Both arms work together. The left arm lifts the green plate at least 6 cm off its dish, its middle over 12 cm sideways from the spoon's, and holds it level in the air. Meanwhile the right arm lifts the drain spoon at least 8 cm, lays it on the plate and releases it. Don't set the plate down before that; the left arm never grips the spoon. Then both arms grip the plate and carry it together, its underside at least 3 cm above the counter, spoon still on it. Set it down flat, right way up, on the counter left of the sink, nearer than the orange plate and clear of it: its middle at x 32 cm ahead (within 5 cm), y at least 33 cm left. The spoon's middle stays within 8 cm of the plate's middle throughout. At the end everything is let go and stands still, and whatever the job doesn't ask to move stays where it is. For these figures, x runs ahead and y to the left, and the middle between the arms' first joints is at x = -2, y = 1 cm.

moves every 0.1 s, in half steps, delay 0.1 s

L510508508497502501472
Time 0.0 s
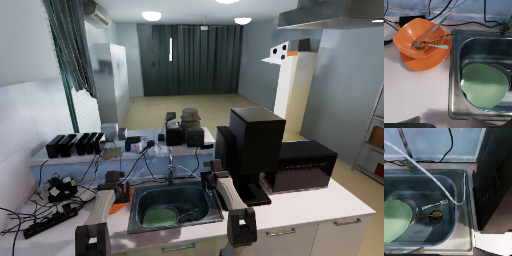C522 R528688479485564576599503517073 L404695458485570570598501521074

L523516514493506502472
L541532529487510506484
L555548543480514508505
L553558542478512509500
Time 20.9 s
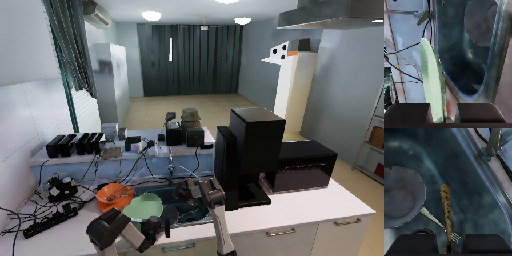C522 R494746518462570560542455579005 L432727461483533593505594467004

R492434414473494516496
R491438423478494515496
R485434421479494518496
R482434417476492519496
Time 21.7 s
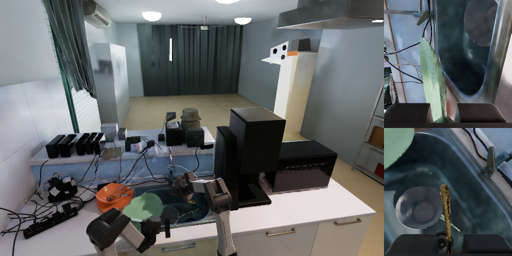C522 R488729505450571550546473585005 L432727461483533593505594467004

R462416427475494510496
R472420441482496509496
R469416443483498505496
R466422439481502500496
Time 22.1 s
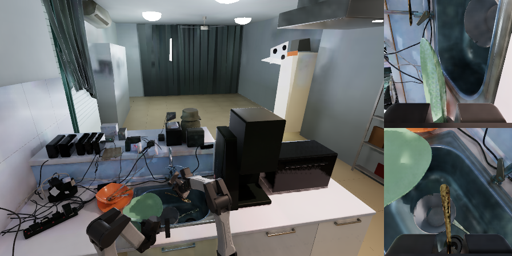C522 R481722500446572544544480587005 L432727461483533593505594467004

R456420438478502496496
R471438445481504493496
R474458448479506488496
R480486448474512483496
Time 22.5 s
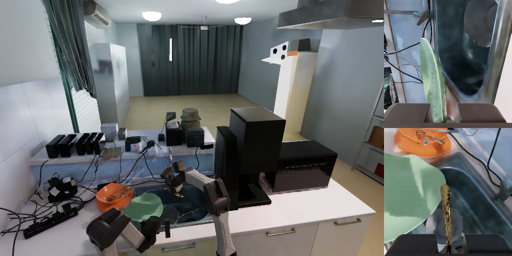C522 R470707496442570540542484589005 L432727461483533593505594467004

R472490446473514480496
R458496445481516483496
R455500448486518486496
R460506458492522487496
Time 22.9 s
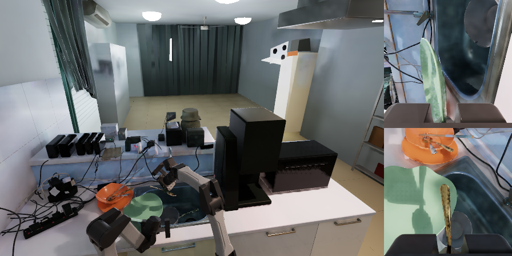C522 R458702491445574538544488589005 L432727461483533593505594467004

R458512468496524488496
R455514476501528490496
R452514479505528493496
R449516482506526494496
